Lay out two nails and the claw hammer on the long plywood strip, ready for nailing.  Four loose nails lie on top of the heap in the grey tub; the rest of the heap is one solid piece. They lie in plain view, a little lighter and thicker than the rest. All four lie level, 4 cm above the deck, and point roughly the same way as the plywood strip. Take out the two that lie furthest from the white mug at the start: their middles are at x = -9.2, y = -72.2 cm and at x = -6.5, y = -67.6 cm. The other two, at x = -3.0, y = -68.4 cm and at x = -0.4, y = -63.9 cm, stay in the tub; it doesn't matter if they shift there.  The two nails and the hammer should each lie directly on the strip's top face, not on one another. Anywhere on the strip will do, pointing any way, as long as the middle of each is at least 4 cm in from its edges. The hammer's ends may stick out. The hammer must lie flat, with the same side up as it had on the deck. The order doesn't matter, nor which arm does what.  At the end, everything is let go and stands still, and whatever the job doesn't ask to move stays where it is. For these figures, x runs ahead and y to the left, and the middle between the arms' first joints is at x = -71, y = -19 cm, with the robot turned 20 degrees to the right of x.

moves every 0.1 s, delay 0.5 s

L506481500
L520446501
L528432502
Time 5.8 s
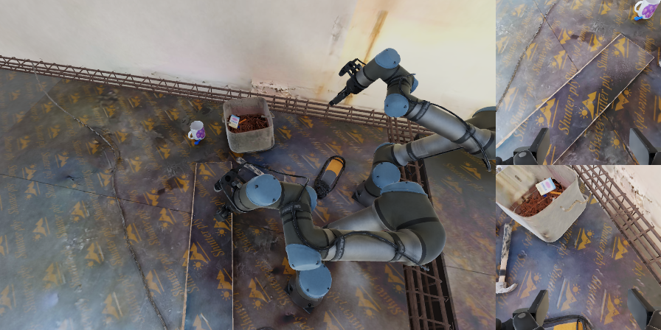C555 R603706491465588532566499575087 L483705352462587532566502575088

L519456502
L506488501
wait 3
R499500500
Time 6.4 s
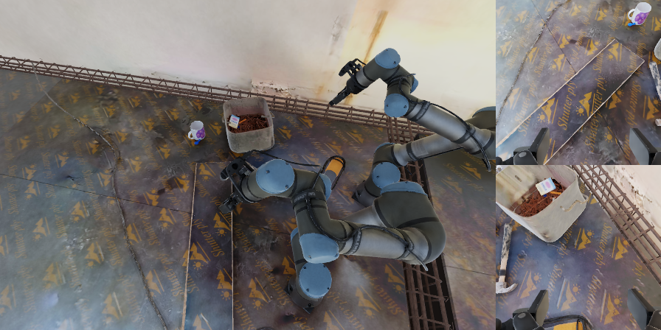C555 R603706491465588532566499575087 L490688353462587531566502575088

R497501500500498499500
R493503500501495498500
R488504500502492497500
R484505500503490497500
R481507500503487496500
R478509500503484495500
R475511499503482494500
R471512498504480494500
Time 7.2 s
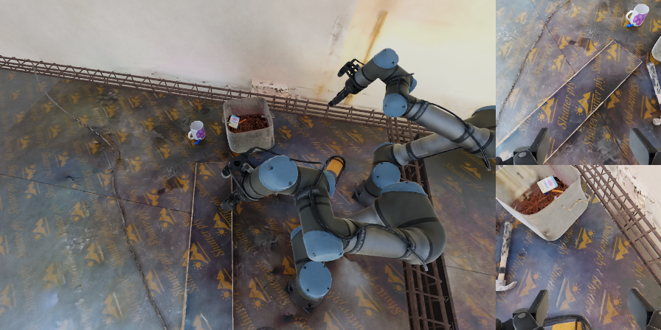C555 R603707491465588531564498577087 L491687353462587532566502575088

R469514497505479493500
R467516497505477493500
R465518496505475492500
R463520495505473493500
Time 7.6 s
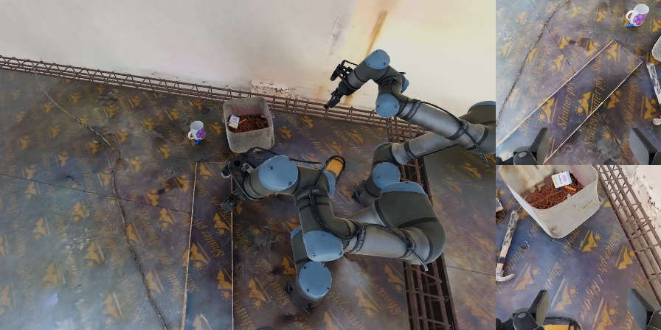C555 R595710491465589529549491587087 L491687353462587532566502575088

R462522493506471492500
R461524492506470492500
R461526490505469492500
R460528489505468493500
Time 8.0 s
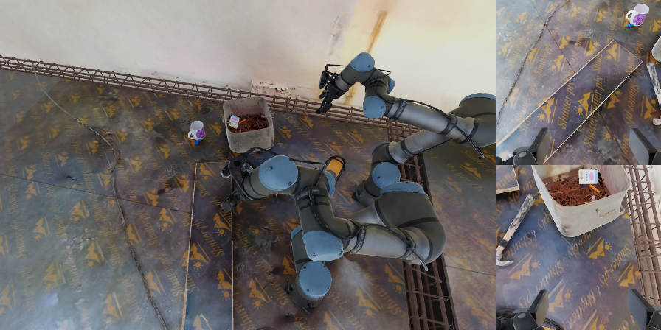C555 R584716490466591524522482596087 L491687353462587532566502575088

R460530488505468493500
R460532487506467493500
R461533485505466493500
R462534484505465493500
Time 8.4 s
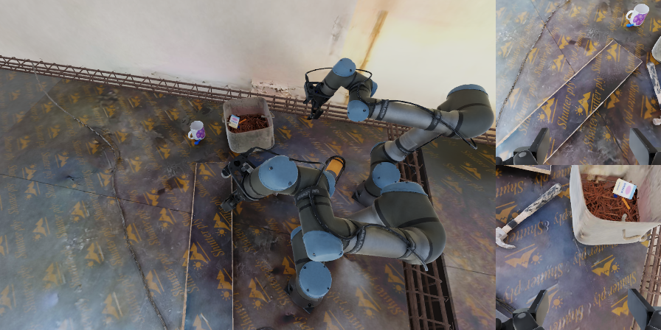C555 R570724487468593518484475596087 L491687353462587532566502575088

R463536483505466494500
R464537482505466494500
R466539480504466495500
R468540479504465494500
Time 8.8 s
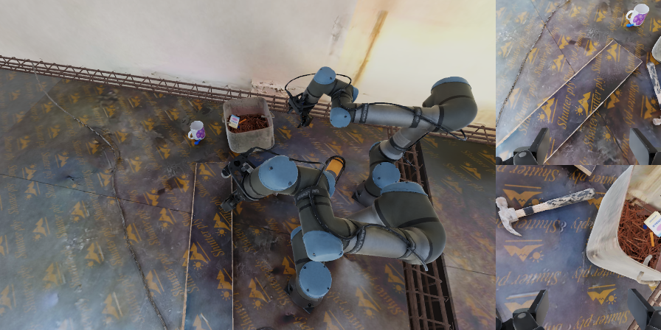C555 R556736483471595512444473578087 L491687353462587532566502575088

R470540479503466495500
R472540479503467495500
R474539479503468496500
R477539479503468497500
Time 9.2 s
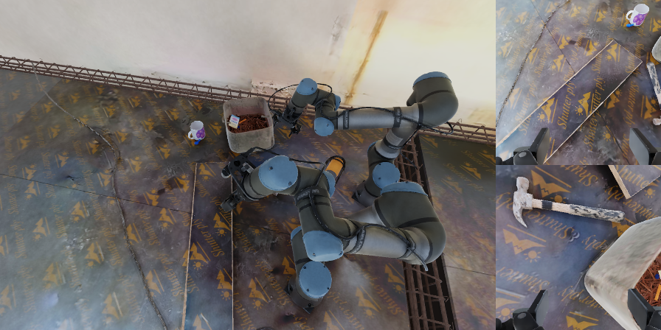C555 R544747478474596506417474550087 L491687353462587532566502575088

R479538479502469497500
R481538479501471497500
R483536480501473497500
R485534481501474498500
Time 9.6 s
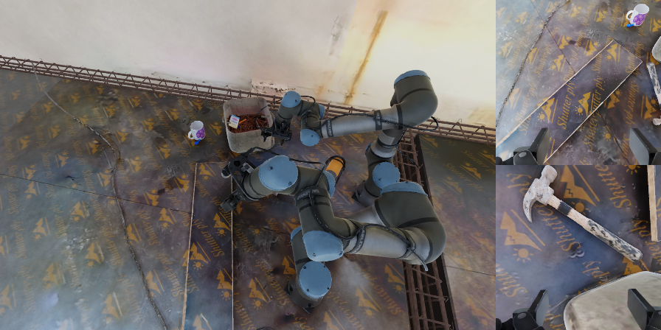C555 R533762470480598500402480509087 L491687353462587532566502575088

R487532482501475498500
R488530483501477499500
R490528484501480499500
R492525486501482499500
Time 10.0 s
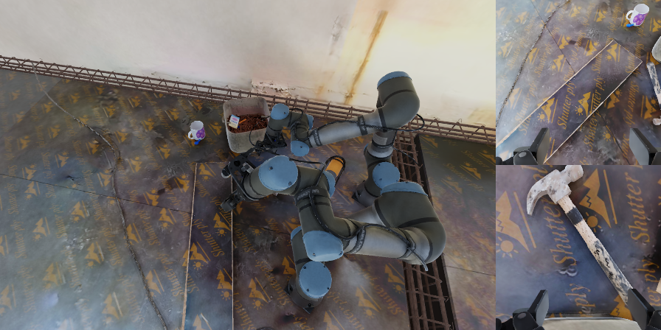C555 R525778461485599495407485466087 L491687353462587532566502575088

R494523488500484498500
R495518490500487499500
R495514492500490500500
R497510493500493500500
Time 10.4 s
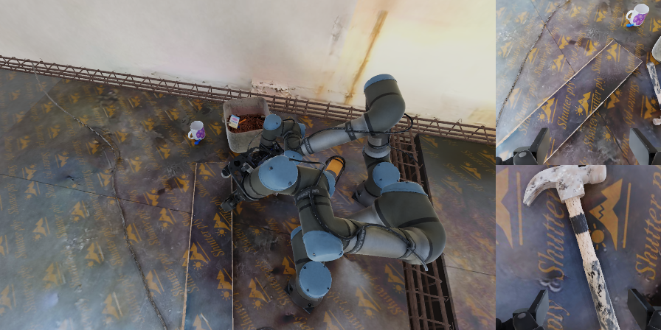C555 R521789456489599493420487441087 L491687353462587532566502575088

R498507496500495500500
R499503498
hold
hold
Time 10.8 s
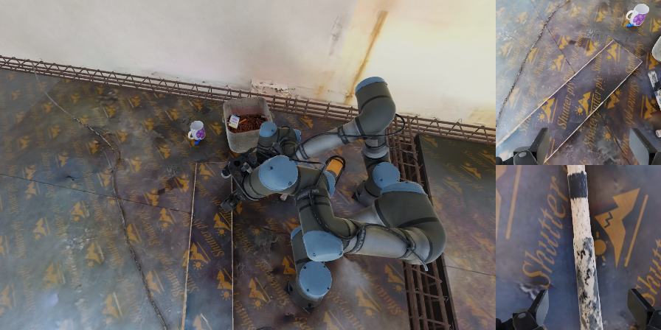C555 R518798451493599491435489425087 L491687353462587532566502575088

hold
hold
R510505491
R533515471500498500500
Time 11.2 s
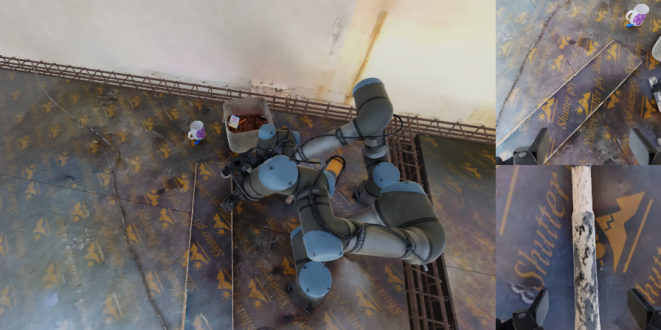C555 R517800449493599491439489421087 L491687353462587532566502575088

R555523455500497500500
R553519460500497500500
R529509481
R507501495
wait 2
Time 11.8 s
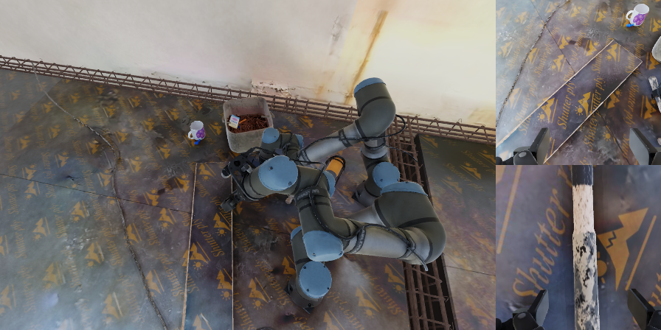C555 R525804443493599491440489421087 L491687353462587532566502575088

hold
R499499500500500500460
R499499500500500500460
R500499500500500500460
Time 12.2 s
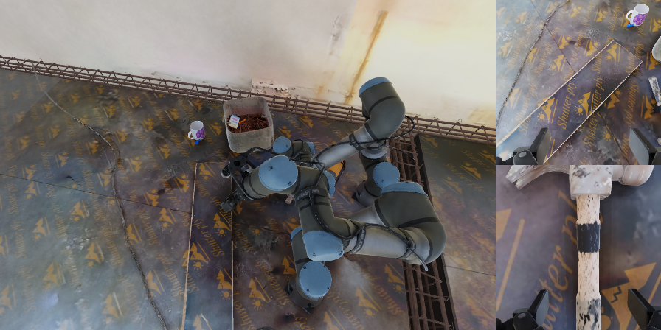C555 R535807436494599491442489420087 L491687353462587532566502575088

R500500500500500500460
R500500500500500500460
R500500500500500500460
R500500500500500500464
R500500500500500500471
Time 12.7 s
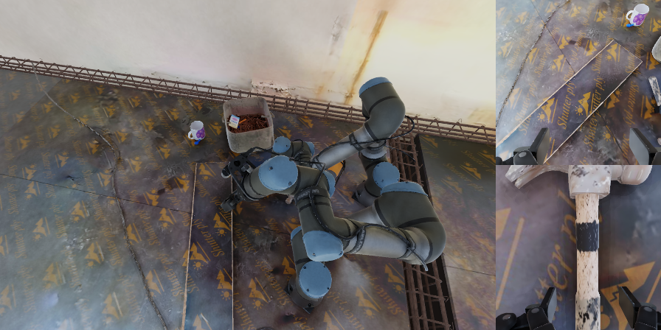C555 R535807436494599491442489420064 L491687353462587532566502575088

R500500500500500500471
R500500500500500500471
hold
hold
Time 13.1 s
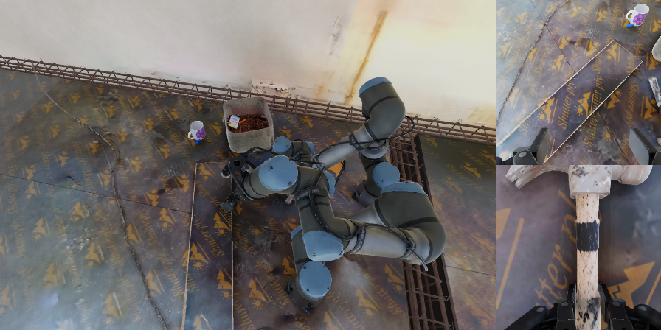C555 R535807436494599491442489420029 L491687353462587531566502575088

hold
hold
R500495500
R500490500
R500490500
R499495500
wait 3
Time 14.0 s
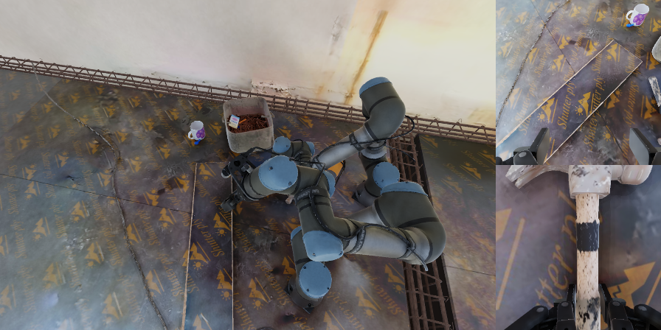C555 R535807436494599491442489420029 L491687353462587531566502575088

R494497498500501500490
R482490493500506500490
R465480484500512500490
R452471476500517500490
R444463469500520500490
R443459466500522500490
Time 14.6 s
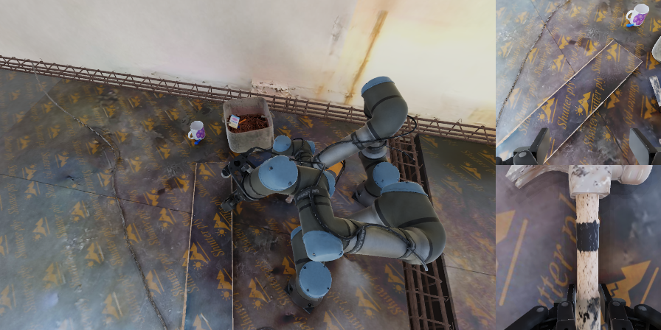C555 R535805436494599491442489420029 L491687353462587531566502575088

R447458464500522500490
R455462467500520500490
R466468472500516500490
R479479482500510500490
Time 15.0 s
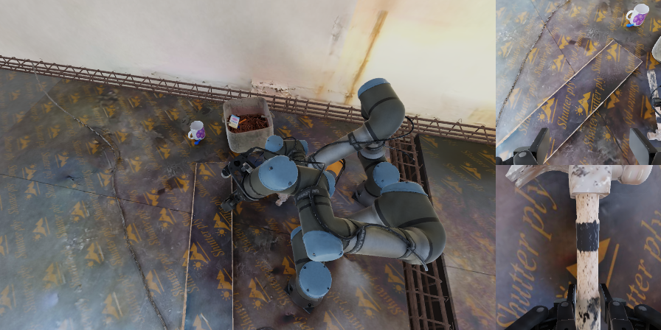C555 R522797430492599492430489430029 L491687353462587531566502575088

R491491492500504500490
R498499498
hold
hold
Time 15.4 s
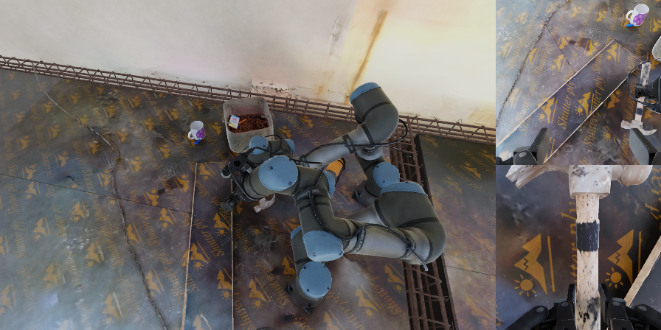C555 R505783418491599494415489449029 L491687353462587531566502575088

hold
hold
R494500497500502500490
R478503490500505500490
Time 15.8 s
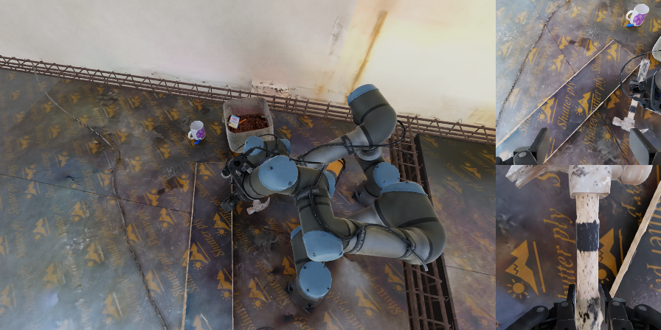C555 R500778414490599495411489456029 L491687353462587531566502575088

R458507479500510499490
R441513469500514499490
R433518462500517499490
R431524458500518500490
R436528457500518500490
R446529460500516500490
R460525468500513500490
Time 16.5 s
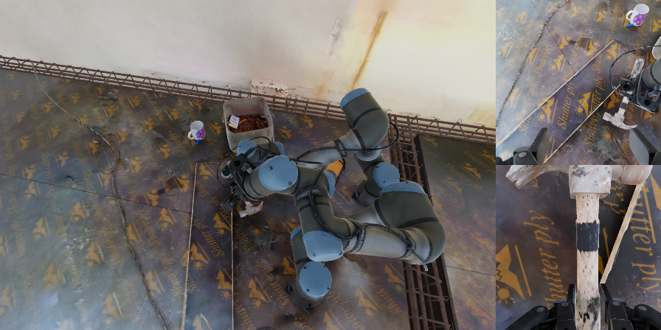C555 R489780409490599496407489464029 L491687353462587531566502575088

R476517480500508500490
R490509492501504500490
R498502498
hold
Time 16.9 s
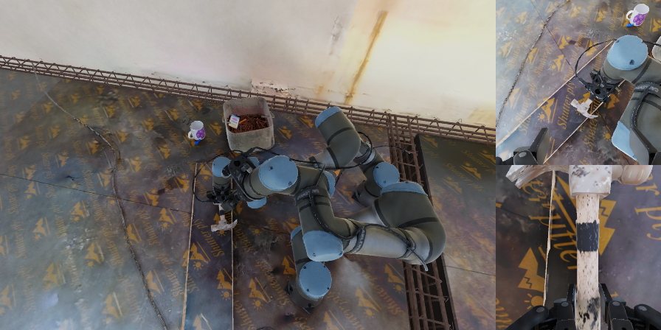C555 R465788394489599498402489485029 L491687353462587531566502575088

hold
hold
hold
R500500500500500500540
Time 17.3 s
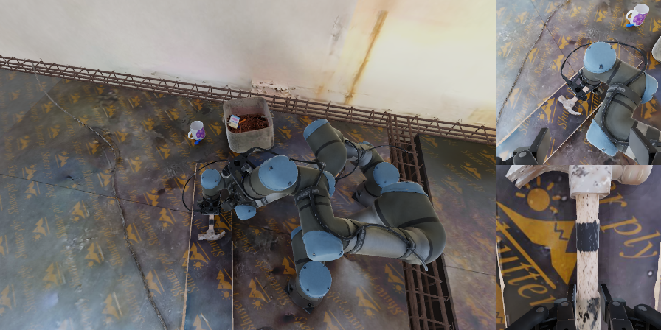C555 R456794387489599499401489495029 L491687353462587531566502575088

R500500500500500500540
R500500500500500500540
R500500500500500500540
R500494500500500500539
R500488500500500500526
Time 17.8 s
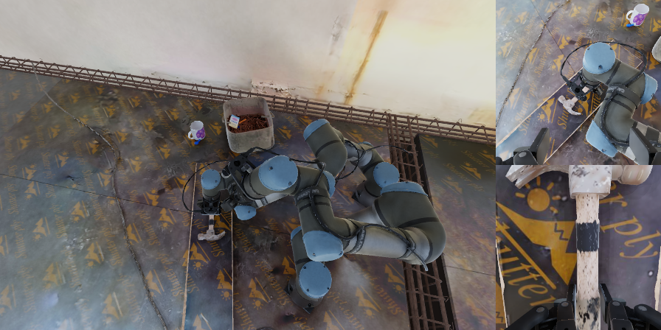C555 R457794387489599500401489495029 L491687353462587531566502575088

R500483501500500500514
R500487500
R500493500
R501498501
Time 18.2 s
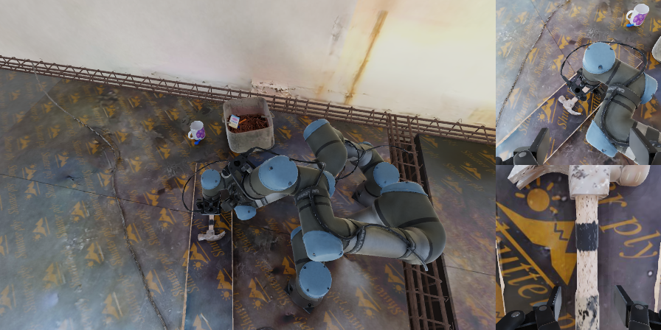C555 R456794387489599500401489495068 L491687353462587531566502575088

R500498501
R501499501
R500500500
hold
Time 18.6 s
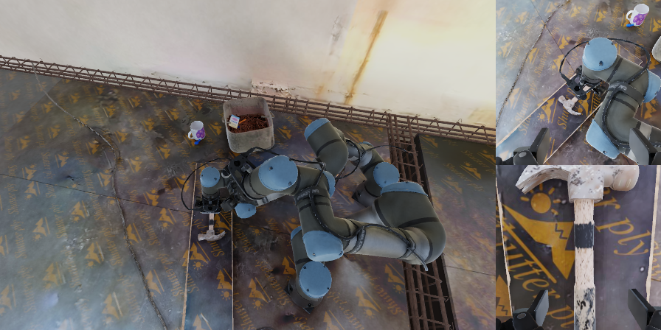C555 R456789387489599500401489495088 L491687353462587531566502575088

hold
hold
R499495510
R498483537500499499500
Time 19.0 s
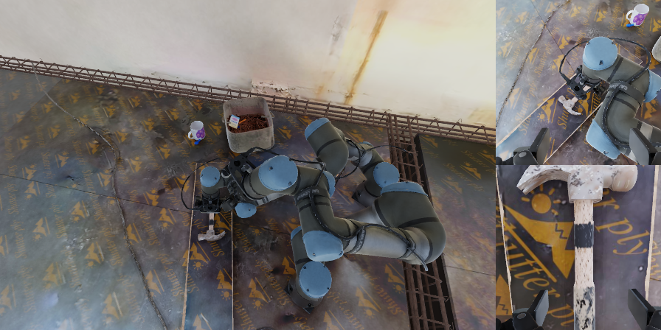C555 R456789387489599500401489495088 L491687353462587531566502575088

R498465576501497498500
R503447614501496497500
R514434641502495497500
R513455596501497498500
R525450604501496498500
R541440623500496496500
R537447608500497497500
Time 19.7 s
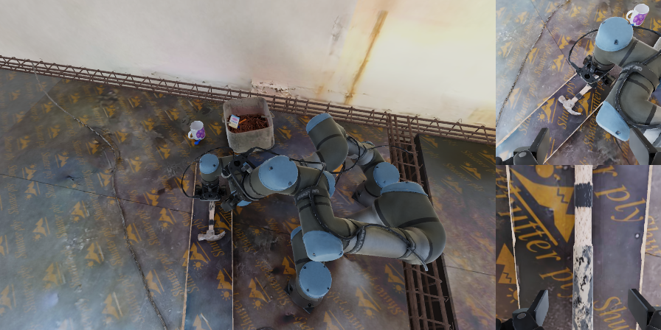C555 R456781405490600500401490492088 L491687353462587531566502575088

R546448600500496497500
R562445604500495497500
R555451593500496498500
R556457576500497498500
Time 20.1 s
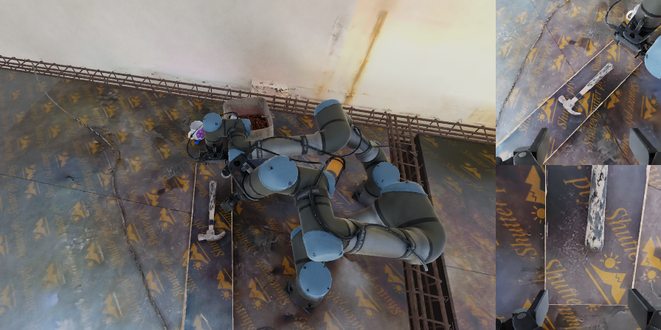C555 R463762446494600501401494487088 L491687353462587531566502575088

R558460568499497498500
R570453578499497498500
R545470545
R521487519
